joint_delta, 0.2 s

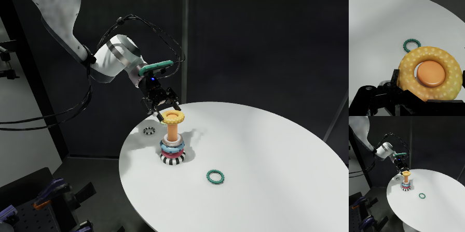R joints 13 21 -2 -116 -56 113 -46, 577 -59 189, 3 -77 -64, -100 -4 0, 85. Camera 193 -485 512, 60 64 -49, 72 -69 -2

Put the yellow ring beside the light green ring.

R502470505514515475457460
